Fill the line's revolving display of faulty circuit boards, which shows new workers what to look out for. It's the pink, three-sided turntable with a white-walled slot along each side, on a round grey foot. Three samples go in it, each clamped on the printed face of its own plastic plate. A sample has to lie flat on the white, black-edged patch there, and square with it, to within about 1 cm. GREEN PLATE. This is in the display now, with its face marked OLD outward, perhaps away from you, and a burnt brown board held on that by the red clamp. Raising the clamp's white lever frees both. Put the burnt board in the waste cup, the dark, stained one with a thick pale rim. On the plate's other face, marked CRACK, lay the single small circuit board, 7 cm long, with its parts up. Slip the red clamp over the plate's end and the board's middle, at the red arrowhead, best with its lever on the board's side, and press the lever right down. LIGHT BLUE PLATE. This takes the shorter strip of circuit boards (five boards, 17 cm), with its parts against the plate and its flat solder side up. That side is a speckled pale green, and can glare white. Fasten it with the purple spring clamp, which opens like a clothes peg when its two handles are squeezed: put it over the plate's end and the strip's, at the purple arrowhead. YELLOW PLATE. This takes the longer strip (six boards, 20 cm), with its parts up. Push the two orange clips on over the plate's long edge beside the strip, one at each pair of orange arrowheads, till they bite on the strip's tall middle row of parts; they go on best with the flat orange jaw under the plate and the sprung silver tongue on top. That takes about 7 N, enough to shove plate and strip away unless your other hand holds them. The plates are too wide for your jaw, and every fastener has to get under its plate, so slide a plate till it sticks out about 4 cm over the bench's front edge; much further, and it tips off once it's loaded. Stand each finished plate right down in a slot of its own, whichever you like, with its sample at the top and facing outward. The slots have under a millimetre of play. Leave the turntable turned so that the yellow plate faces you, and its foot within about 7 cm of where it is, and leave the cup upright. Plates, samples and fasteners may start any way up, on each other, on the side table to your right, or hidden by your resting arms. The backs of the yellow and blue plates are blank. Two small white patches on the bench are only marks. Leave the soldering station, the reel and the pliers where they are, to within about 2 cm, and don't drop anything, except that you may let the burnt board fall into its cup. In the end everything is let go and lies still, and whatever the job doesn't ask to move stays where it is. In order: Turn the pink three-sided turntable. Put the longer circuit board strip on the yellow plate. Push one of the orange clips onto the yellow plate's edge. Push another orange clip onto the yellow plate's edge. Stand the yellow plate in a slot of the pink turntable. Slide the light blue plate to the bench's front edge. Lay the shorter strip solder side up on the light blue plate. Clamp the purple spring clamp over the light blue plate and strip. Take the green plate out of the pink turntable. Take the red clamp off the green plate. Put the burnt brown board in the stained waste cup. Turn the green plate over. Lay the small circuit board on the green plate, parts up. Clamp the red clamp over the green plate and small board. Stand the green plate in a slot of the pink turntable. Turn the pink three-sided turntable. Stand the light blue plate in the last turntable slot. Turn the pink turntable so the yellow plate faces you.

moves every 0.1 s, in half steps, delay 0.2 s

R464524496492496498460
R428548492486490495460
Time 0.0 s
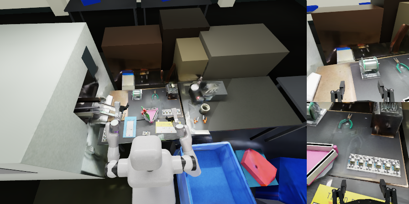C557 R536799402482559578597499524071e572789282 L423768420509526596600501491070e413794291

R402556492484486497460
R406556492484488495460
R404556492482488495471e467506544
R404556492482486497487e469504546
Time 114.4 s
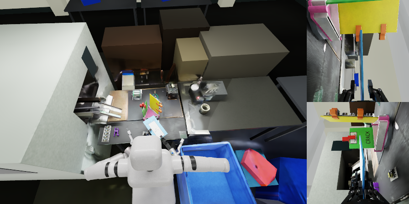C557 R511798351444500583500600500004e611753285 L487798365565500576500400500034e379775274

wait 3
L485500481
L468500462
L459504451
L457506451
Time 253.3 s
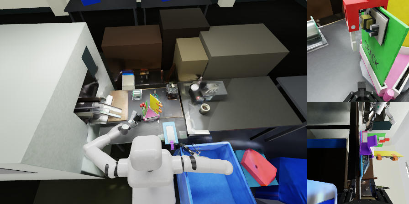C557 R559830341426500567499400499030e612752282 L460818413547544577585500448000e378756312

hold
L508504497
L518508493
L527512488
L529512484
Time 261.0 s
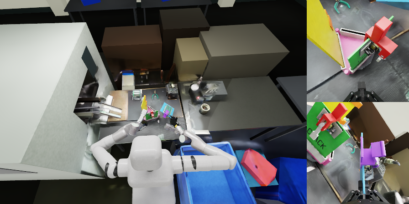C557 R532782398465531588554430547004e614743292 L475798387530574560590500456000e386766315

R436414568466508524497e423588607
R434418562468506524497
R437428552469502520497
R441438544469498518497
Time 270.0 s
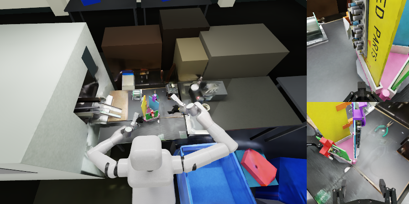C557 R534765402450574544567501575069e614720309 L464820410540544581590500455000e382768305

L535500458
L541500460500500498500
L544500467
L550500467
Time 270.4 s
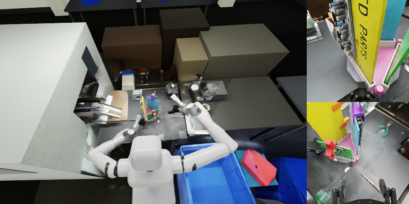C557 R534765402450574544567501575069e614720309 L469820403538544581591500458000e383771304

L552500475500500500500
L553500481e534532502
L557498490500500498500e540532504
L554498495
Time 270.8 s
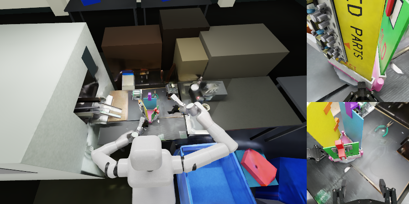C557 R534765402450574544567501575069e614720309 L479821398537544582591501458000e388775305

L552498505500498498500
L552498507
L551496513500498500500
L547496517
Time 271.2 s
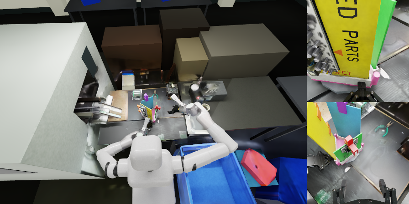C557 R534765402450574544567501575069e614720309 L489821398537544582591500459000e396780307

L531496514
L519496513
L517498515500498500500
L521496517
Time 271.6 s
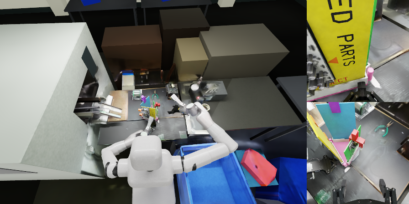C557 R534765402450574544567501575069e614720309 L496821400536544582591500459000e403782310

L519496515
L509496511
L502498500
L501498492
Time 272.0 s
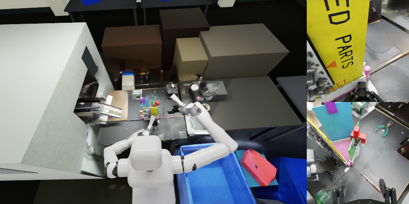C557 R534765402450574544567501575069e614720309 L500821402536544582592500460000e406783312

L501498488
L501500486
L499500486
L499500488
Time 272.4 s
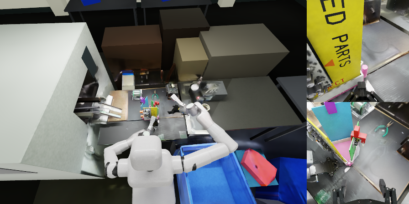C557 R534765402450574544567501575069e614720309 L500820401536544582592500460000e406783311

L498502496e501506490
L496502500e502506492
hold
hold
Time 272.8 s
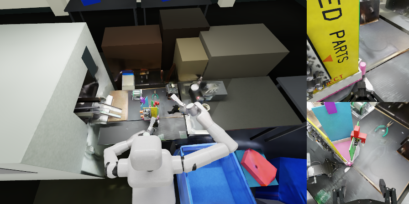C557 R534765402450574544567501575069e614720309 L500820399536544582592500460000e406784310

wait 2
L496490474
L491484447
L488486431500500500540
L488488431500500500540
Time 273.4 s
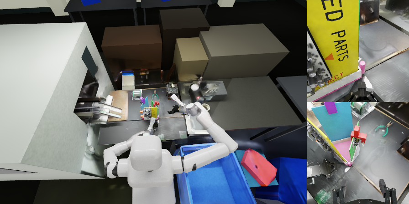C557 R534765402450574544567501575069e614720309 L499818395536543583592500461000e404784308

L488486429498500500540
L488486429498500502540
L488484429500500502530
L490486431500502500518
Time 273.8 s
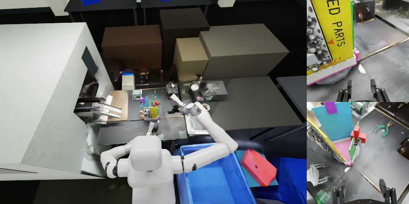C557 R534765402450574544567501575069e614720309 L497814381535544583592500461052e399785302

L495494458498502500505e488506469
L497502484e499506480
hold
hold
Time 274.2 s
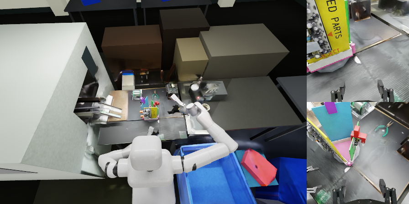C557 R534765402450574544567501575069e614720309 L496813373535544582592500460069e396785297

hold
hold
hold
hold
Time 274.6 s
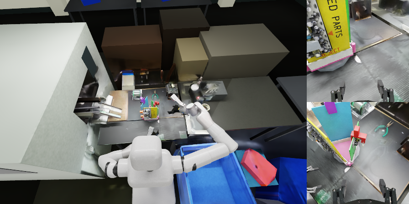C557 R534765402450574544567501575069e614720309 L496813373536544582592500460069e397786296

hold
hold
hold
hold
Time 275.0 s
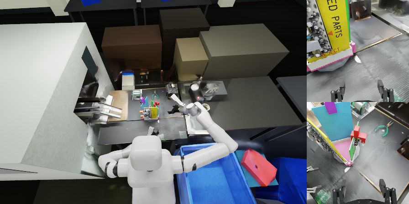C557 R534765402450574544567501575069e614720309 L496813373536544582592500460069e397786296

hold
hold
hold
hold
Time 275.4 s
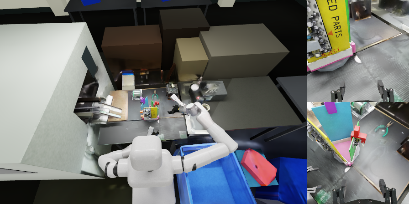C557 R534765402450574544567501575069e614720309 L496813373536544582592500460069e397786296

done
